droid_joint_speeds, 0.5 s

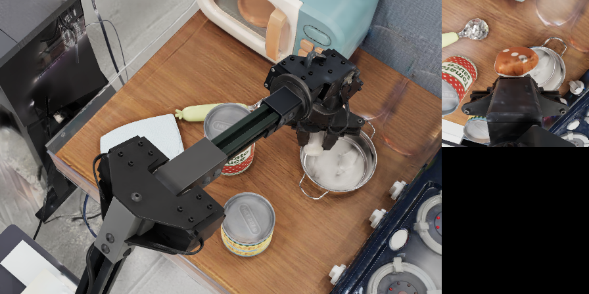R joints -3 32 -11 0 69 -35, 404 -20 67, 0 0 -100, 52 -86 0, 17. Camera 39 -178 852, 32 28 -91, 65 -76 0

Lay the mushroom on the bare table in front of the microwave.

[0.53, 0.09, -0.16, 0.00, 0.05, -0.55, 0.95]
